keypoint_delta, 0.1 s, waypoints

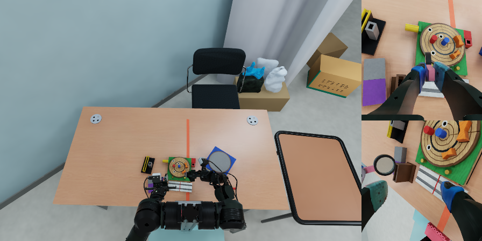R 50 1168 329, -71 64 29, 70 68 22, 61. L -99 1157 301, 14 60 79, 98 -22 -1, 6. Camera 1320, 0 86 51, 100 0 0

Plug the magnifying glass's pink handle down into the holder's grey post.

R460484518487468498474497465 L519532481503415537518421540
